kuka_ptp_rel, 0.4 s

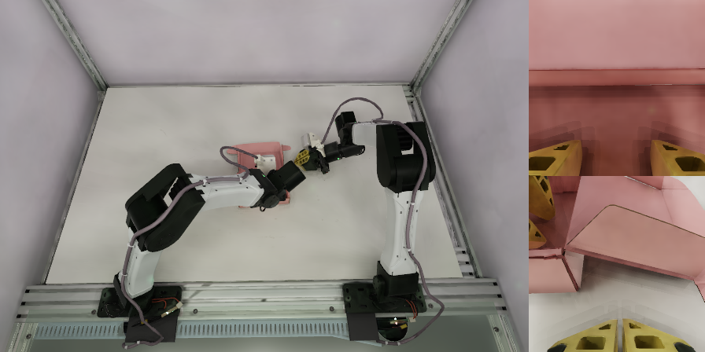R joints 6 132 83 -35 -63 -84, 400 -117 20, -5 90 -44, 100 5 -1, 0. L joints -55 119 75 -26 -29 -54, 319 -13 15, 57 3 -82, 6 -100 0, 37. Camera -112 -5 852, 49 -1 -87, -2 -100 0

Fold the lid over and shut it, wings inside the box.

R: PTP_REL {A1 2.11, A2 -0.08, A3 -1.56, A4 8.78, A5 -0.76, A6 7.28}
L: PTP_REL {A1 -0.05, A2 0.07, A3 0.38, A4 -0.34, A5 0.01, A6 -0.05}
L: GRIP(37.0)
